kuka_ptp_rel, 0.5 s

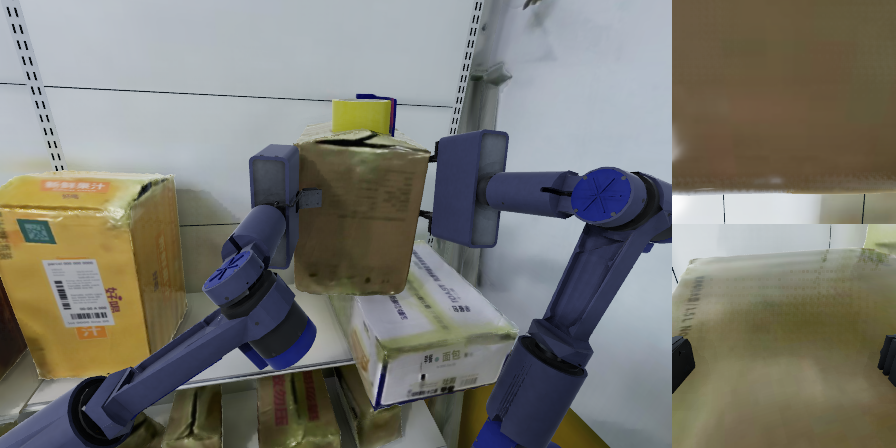R joints -24 104 97 -127 -3 101 79, 651 -261 382, 95 12 -27, -28 4 -96, 82. L joints 1 113 -35 -77 20 75 35, 679 -38 379, 98 -22 -1, -1 -1 -100, 82. Base. Head -11 24. Camera 162 -11 538, 90 -19 -40, -18 -98 6

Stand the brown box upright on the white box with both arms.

R: PTP_REL {A1 0.84, A2 -5.99, A3 16.30, A4 -3.48, A5 11.28, A6 5.50, A7 -9.05}
R: GRIP(82.0)
L: PTP_REL {A1 -6.91, A2 9.22, A3 5.89, A4 17.49, A5 -1.34, A6 -4.56, A7 -10.30}
